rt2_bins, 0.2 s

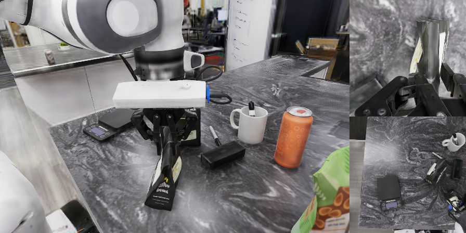R 292 -103 120, 0 1 -100, -61 79 0, 28. Camera 32 -371 394, 65 60 -46, 66 -75 -4

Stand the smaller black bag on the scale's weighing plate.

0 128 128 128 128 129 127 254
